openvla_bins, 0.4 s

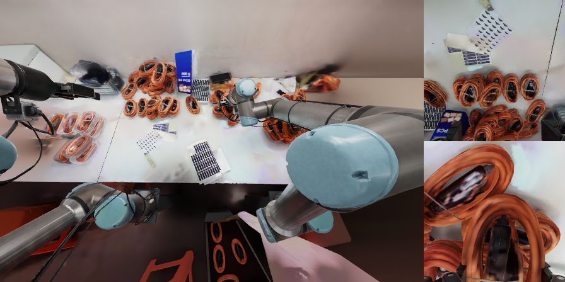R 100 -240 808, -14 -8 99, -97 22 -12, 74. L -432 -152 428, 2 -12 99, -100 -1 1, 88. Camera 758, -1 -38 -93

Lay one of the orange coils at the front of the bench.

128 128 128 128 128 128 99 128 128 128 128 128 128 255
